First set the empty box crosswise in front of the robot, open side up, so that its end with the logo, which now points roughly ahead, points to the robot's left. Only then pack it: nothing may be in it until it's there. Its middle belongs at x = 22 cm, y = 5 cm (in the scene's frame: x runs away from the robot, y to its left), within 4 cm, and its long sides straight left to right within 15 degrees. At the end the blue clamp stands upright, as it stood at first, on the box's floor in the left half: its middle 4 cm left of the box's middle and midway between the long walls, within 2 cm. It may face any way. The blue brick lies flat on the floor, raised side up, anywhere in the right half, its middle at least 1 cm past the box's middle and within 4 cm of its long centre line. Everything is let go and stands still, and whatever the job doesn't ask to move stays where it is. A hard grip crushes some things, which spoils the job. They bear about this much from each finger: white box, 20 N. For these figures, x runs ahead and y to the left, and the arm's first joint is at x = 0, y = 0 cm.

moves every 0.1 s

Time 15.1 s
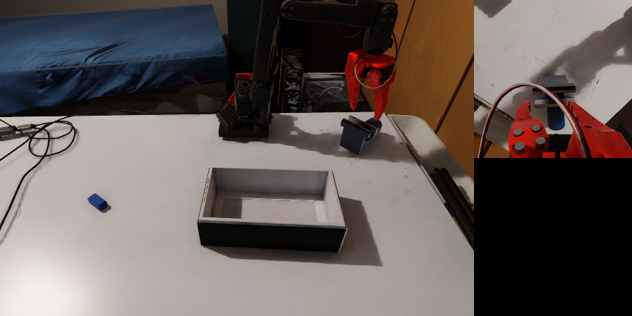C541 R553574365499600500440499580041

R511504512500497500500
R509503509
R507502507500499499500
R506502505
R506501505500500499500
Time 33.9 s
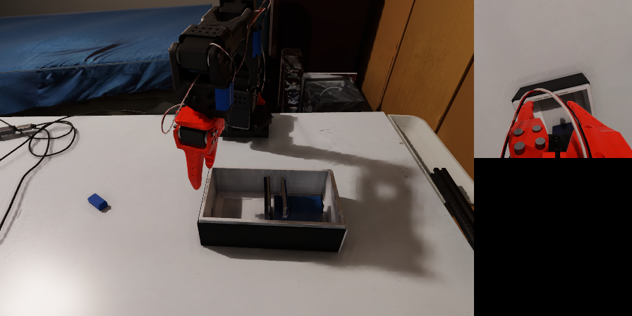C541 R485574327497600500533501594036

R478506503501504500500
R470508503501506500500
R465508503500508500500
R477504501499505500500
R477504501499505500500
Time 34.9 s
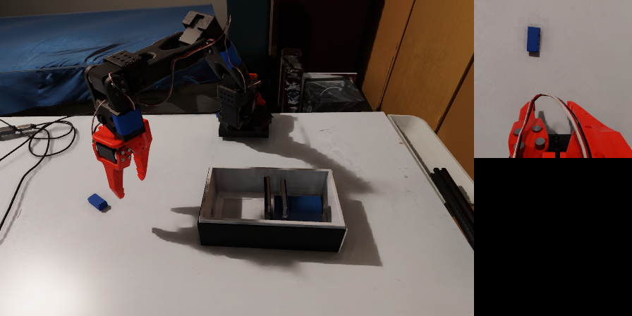C541 R457582330497600500552501585033

R471507505498506501500
R478504503499505501500
R482503502497504503500
R484502501496503505500
R487503502497502504500
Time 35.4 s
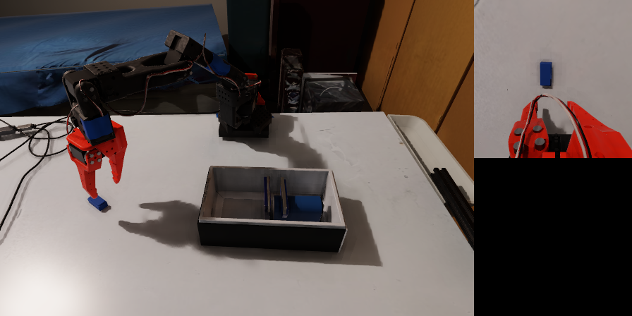C541 R447584331493600496559507581031

R489502501497501503500
R491502501498501503500
R491502501498501503500
R492501501498501503500
R492502501498502503500
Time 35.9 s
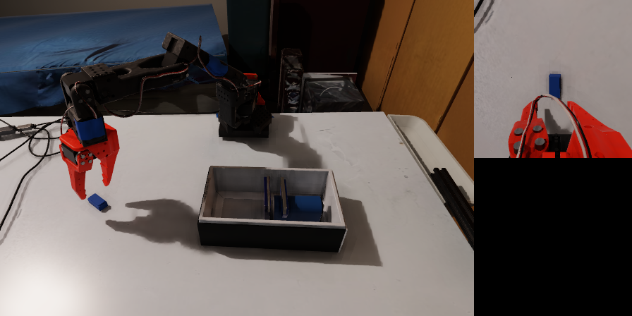C541 R443585331488599493560513579031

R493501502498502502500
R496501502
R498501501
hold
hold
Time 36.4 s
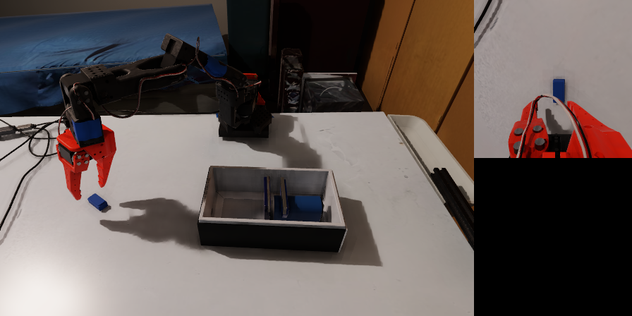C541 R441585331486599491561516578031

hold
hold
hold
hold
hold
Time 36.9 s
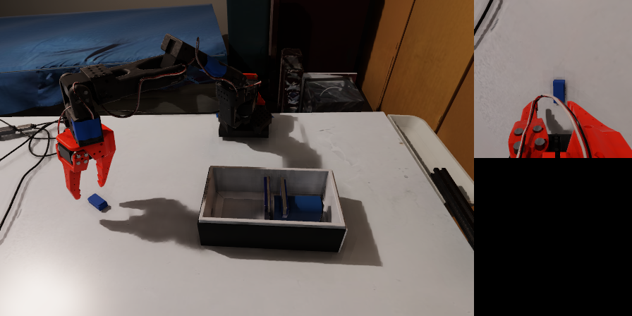C541 R441585331485599491561516578031

R500507501
R500511501501499499500
R500511500
R499506499
R499504499
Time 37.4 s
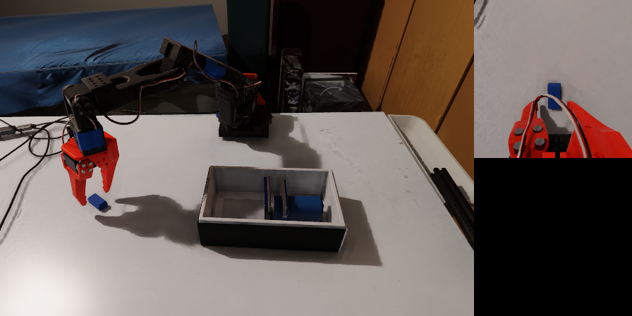C541 R441589332488599493561514578031

R499506499
R499508500500500500500
R500508500
R500508500
R500505500
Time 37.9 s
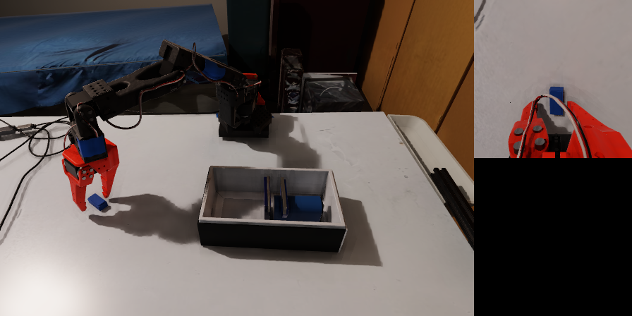C541 R440592331487599492561515578031

R500503500501500499468
R500501500500500500468
R500499499500500500481
R501501500500500499485
R499500500500500500485
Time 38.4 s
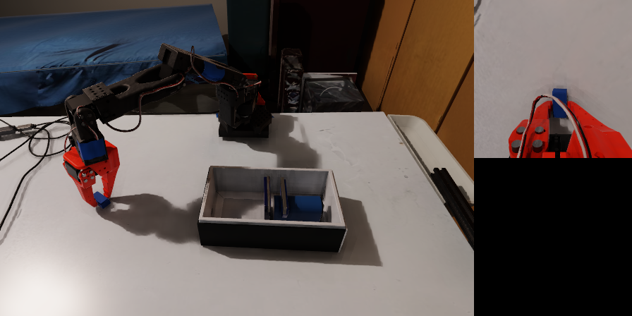C541 R440593331488599493561513578016

R500500500500500500485
hold
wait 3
R505484499
R510468499
R516459497
